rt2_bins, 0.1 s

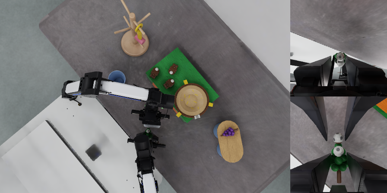R 159 -108 78, 39 31 -87, 64 -77 1, 32. L 189 -77 93, -49 -41 -77, 65 -76 -1, 28. Camera 176 -70 1286, 7 9 -99, 75 -66 0

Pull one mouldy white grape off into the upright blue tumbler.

0 128 128 128 128 128 128 172 128 128 128 128 128 128 173
